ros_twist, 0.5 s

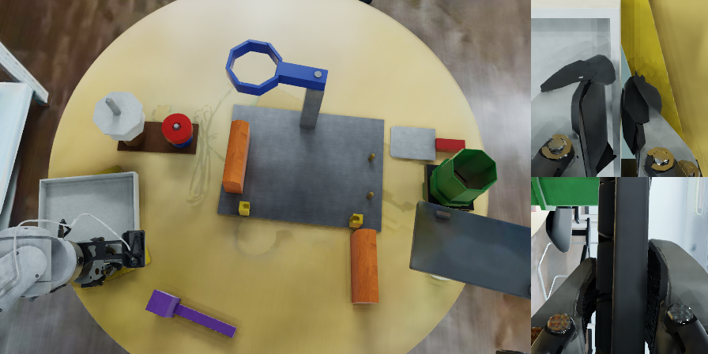R 350 -427 170, 82 58 -1, 0 1 100, 22. L 281 348 23, 16 -22 -96, -96 -25 -11, 4. Camera 221 22 918, 31 5 -95, 16 -99 0

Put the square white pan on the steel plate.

right_twist: {linear: {x: 0.000, y: 0.000, z: 0.000}, angular: {x: 0.00, y: 0.00, z: 0.00}}
right_gripper: {position: 0.000}
left_twist: {linear: {x: 0.026, y: -0.067, z: 0.118}, angular: {x: -0.01, y: 0.02, z: -0.02}}
left_gripper: {position: 0.000}
